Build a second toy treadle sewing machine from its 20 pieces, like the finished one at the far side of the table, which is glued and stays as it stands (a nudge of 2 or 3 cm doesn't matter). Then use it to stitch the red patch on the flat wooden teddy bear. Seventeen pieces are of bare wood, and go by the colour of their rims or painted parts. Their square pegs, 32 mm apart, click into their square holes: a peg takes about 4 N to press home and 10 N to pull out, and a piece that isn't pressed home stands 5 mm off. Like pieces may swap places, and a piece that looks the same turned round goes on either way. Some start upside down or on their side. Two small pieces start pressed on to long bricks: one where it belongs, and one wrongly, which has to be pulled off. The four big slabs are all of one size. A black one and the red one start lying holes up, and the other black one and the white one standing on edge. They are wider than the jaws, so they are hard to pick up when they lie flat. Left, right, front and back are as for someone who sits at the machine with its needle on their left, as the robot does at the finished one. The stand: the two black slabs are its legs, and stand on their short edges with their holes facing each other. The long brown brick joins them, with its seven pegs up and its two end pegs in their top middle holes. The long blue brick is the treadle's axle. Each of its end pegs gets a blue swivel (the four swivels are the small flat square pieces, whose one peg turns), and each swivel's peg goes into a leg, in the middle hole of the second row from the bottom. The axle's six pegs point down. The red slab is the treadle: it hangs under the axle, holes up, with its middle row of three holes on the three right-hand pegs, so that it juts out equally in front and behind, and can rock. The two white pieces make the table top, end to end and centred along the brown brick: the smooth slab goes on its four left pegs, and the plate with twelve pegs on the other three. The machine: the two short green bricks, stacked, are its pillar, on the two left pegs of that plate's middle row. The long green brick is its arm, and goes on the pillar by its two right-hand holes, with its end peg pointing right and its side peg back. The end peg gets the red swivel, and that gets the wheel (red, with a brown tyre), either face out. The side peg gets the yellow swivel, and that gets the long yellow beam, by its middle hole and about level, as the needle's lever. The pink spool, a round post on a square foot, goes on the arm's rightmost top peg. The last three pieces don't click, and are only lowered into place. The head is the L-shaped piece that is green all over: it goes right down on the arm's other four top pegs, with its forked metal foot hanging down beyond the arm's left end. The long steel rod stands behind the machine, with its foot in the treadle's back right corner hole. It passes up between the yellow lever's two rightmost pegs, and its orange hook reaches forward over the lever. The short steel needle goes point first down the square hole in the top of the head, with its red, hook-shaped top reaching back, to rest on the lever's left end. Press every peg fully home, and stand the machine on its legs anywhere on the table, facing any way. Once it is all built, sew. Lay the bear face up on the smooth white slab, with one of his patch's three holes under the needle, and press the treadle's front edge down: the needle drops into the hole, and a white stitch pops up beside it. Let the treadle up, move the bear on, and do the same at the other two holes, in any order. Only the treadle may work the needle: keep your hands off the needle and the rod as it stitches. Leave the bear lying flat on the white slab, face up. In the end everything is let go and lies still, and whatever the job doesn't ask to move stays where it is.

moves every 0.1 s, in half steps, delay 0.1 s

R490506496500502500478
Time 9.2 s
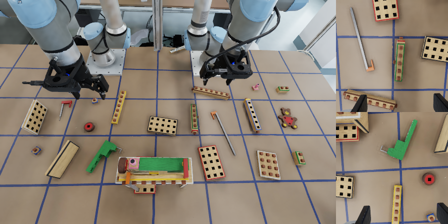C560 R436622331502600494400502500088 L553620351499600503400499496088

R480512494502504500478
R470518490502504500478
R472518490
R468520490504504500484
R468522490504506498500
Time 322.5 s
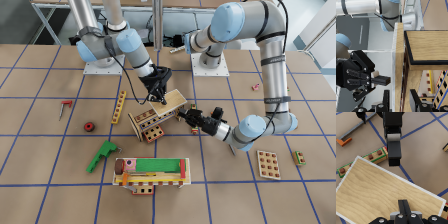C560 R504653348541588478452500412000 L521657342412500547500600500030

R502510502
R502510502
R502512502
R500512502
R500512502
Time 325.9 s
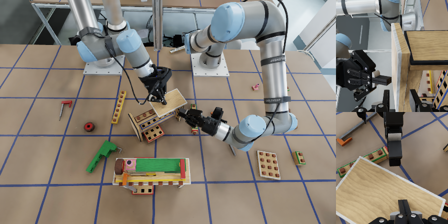C560 R504653349541588478452500412000 L521657342412500547500600500030

hold
R502502502
R502504502
R502504502
R500506502
R500508502
R500510502
R500510502
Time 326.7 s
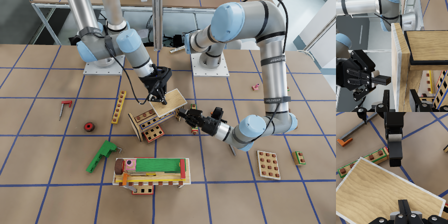C560 R504653349542588478453500412000 L521657342412500547500600500030

R500512502
R500512502
R500512500
R500512500
R500510500
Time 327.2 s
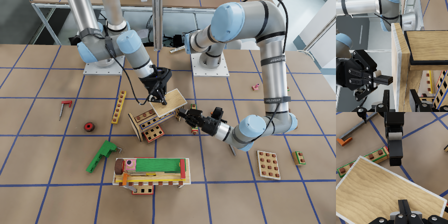C560 R504654349542588478453500412000 L521657342412500547500600500030

R500510502
R500510502
R500510502
R500510502
R500512502
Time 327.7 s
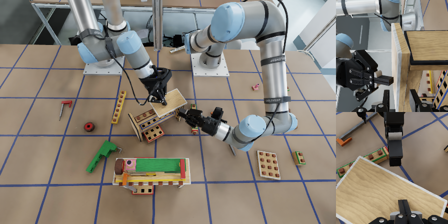C560 R504655348542588477453500412000 L521657342412500547500600500030

R498512502
R498514504
R498514504
R498514504
R498516504
R498516504
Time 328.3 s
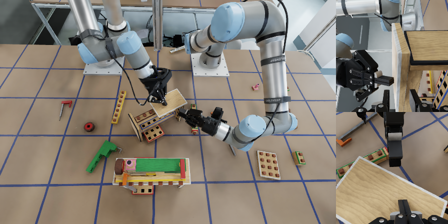C560 R505655348542588477453499412000 L521657342412500547500600500030

R498518504
R500500500500500500500
hold
R500498500
R498496502
R498496502
R498496502
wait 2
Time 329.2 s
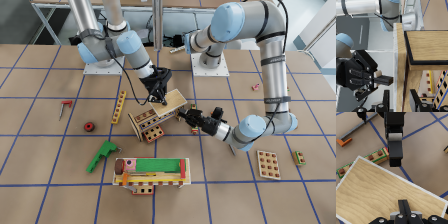C560 R505654348542588477453500412000 L521657342412500547500600500030

hold
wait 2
R498494502502500502500
R496488502
R496488502
R496492502
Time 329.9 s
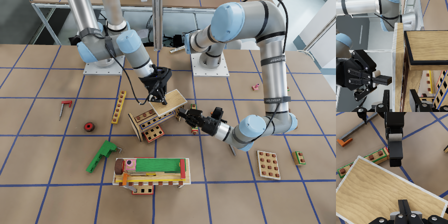C560 R504653349542588478453500412000 L521657342412500547500600500030

R498496502
R498498500
hold
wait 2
R500500502508510508500
R500500502514520514500
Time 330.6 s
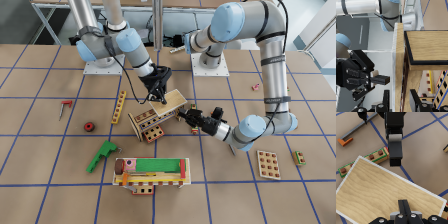C560 R504653349541588478453500412000 L521657342412500547500600500030

R502500504520530520500
R504502506524536524500
R504502508526540526500
R504502508526540528500
R504502508528542528500
